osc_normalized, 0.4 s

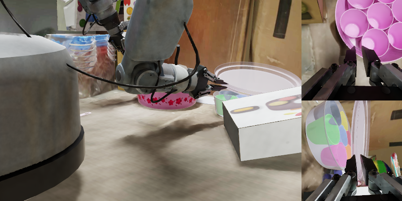R 495 -238 114, 94 -29 -18, 12 -21 97, 10. L 454 111 148, 48 -13 -87, -4 -99 13, 11. Camera -255 -643 291, 70 66 -26, 69 -73 1

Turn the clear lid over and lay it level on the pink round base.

[-0.004, 0.027, 0.303, 0.322, -0.135, -0.004, 1.00, -0.194, 0.131, 0.138, 0.003, -0.243, -0.194, 0.77]
